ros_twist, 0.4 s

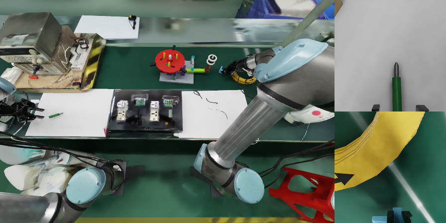R 686 -397 31, 30 55 -78, -88 48 0, 11. L 339 745 63, 13 -36 -92, -94 -35 0, 44. Camera 76 1 753, 38 0 -93, 1 -100 0

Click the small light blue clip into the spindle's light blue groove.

right_twist: {linear: {x: 0.000, y: 0.000, z: 0.005}, angular: {x: 0.00, y: 0.00, z: 0.00}}
right_gripper: {position: 0.000}
left_twist: {linear: {x: 0.000, y: 0.000, z: 0.000}, angular: {x: 0.00, y: 0.00, z: 0.00}}
left_gripper: {position: 0.044}
